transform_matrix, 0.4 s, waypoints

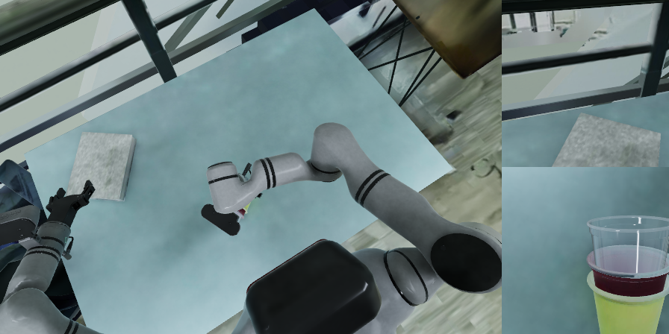R 314 -61 71, 10 -19 -98, 89 46 0, 64. L 511 331 196, 77 -20 -60, -25 -97 1, 64. Camera 167 14 855, 24 -14 -96, -52 -86 0
right matrix: -0.445 0.890 0.102 0.314 0.868 0.456 -0.193 -0.061 -0.219 0.003 -0.976 0.071; gripper: 0.064
left matrix: 0.582 -0.249 0.774 0.511 -0.142 -0.969 -0.204 0.331 0.801 0.009 -0.599 0.196; gripper: 0.064

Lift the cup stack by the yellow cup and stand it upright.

right matrix: -0.446 0.889 0.102 0.307 0.868 0.457 -0.192 -0.057 -0.217 0.002 -0.976 0.052
